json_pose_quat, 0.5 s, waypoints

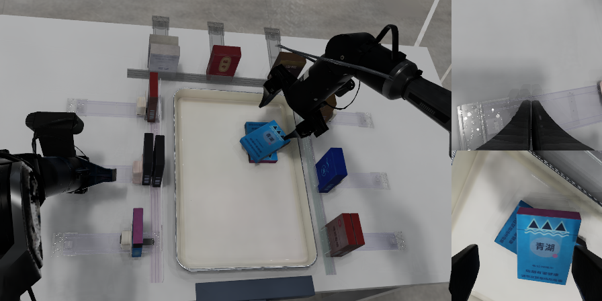R 397 -80 72, 5 22 -97, -82 -54 -16, 72. L 310 267 17, 45 -31 -84, -16 -95 27, 0. Camera -8 199 719, 45 -23 -87, -9 -97 21
{"right": {"position": [0.397, -0.080, 0.072], "rotation": [0.108, -0.878, 0.465, 0.031], "gripper": 0.072}, "left": {"position": [0.310, 0.267, 0.017], "rotation": [0.153, 0.957, -0.043, 0.241], "gripper": 0.000}}

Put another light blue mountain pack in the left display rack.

{"right": {"position": [0.392, -0.091, 0.059], "rotation": [0.076, -0.865, 0.491, 0.072], "gripper": 0.070}, "left": {"position": [0.301, 0.267, 0.010], "rotation": [0.146, 0.961, -0.048, 0.228]}}
